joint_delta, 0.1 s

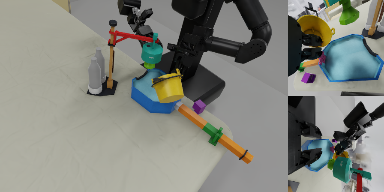R joints -19 -54 61 -128 -25 18 25, 230 61 198, 0 90 -44, 100 0 0, 41. L joints -1 56 -67 -134 -102 73 -75, 309 267 158, 62 24 -75, -78 19 -59, 6. Camera 989 687 865, -52 -46 -72, -75 65 13

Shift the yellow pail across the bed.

R500500500500500500500499 L510466496552415487467494
